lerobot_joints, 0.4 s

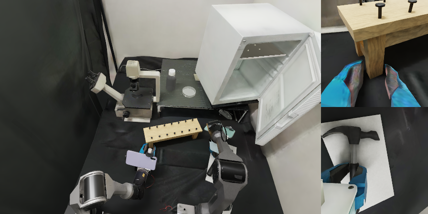R joints -3 102 -70 -23 68 174, 290 -403 22, -13 -37 -92, -54 -75 38, 23. L joints -66 108 -32 -70 -60 160, 351 6 22, 90 -19 -39, -21 -98 -1, 27. Camera -59 -35 925, 63 -2 -78, 1 -100 3
{"right_j1.pos": -2.7, "right_j2.pos": 102.1, "right_j3.pos": -69.7, "right_j4.pos": -23.4, "right_j5.pos": 67.6, "right_j6.pos": 174.2, "right_grip.pos": 17, "left_j1.pos": -65.8, "left_j2.pos": 107.9, "left_j3.pos": -31.8, "left_j4.pos": -69.9, "left_j5.pos": -60.0, "left_j6.pos": 159.9, "left_grip.pos": 20}

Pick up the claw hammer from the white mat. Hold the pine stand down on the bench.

{"right_j1.pos": -11.9, "right_j2.pos": 91.7, "right_j3.pos": -64.2, "right_j4.pos": -12.4, "right_j5.pos": 58.6, "right_j6.pos": 166.8, "right_grip.pos": 0, "left_j1.pos": -65.8, "left_j2.pos": 107.9, "left_j3.pos": -31.8, "left_j4.pos": -69.9, "left_j5.pos": -60.0, "left_j6.pos": 159.9, "left_grip.pos": 0}
